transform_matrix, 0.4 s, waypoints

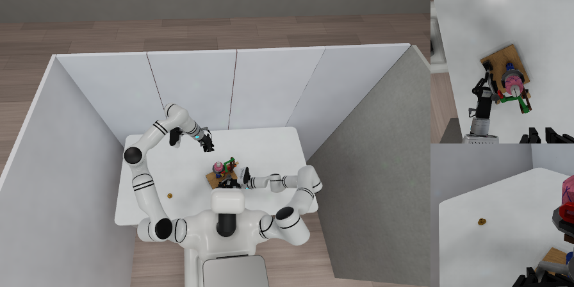R 296 -17 96, 17 82 -55, 93 -32 -18, 9. L 385 30 389, 1 -42 -91, 100 -1 1, 16. Camera -120 43 1356, 48 -3 -88, -4 -100 1
right matrix: 0.327 0.930 0.171 0.296 0.482 -0.319 0.816 -0.017 0.813 -0.184 -0.552 0.096; gripper: 0.009
left matrix: 0.018 1.000 0.007 0.385 0.909 -0.013 -0.416 0.030 -0.416 0.013 -0.909 0.389; gripper: 0.016

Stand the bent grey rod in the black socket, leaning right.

right matrix: 0.370 0.917 0.147 0.300 0.388 -0.296 0.873 -0.027 0.844 -0.266 -0.465 0.094; gripper: 0.000
left matrix: 0.018 1.000 0.006 0.385 0.909 -0.014 -0.416 0.030 -0.416 0.013 -0.909 0.389; gripper: 0.015
